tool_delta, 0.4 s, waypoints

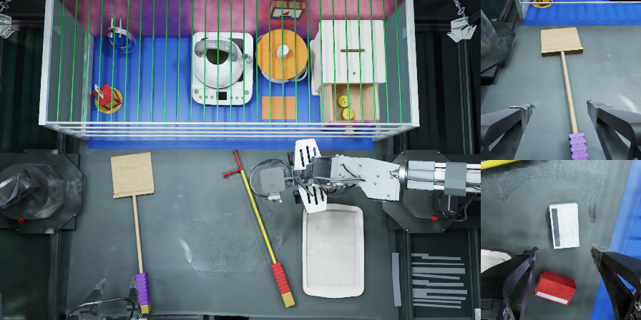R 141 793 32, -22 98 -2, -14 -1 99, 57. L -248 741 -196, -3 58 81, 100 2 3, 53. Camera 853, 2 100 9, 100 -2 0

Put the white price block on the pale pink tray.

R511504501504499494501 L500500500500500500501
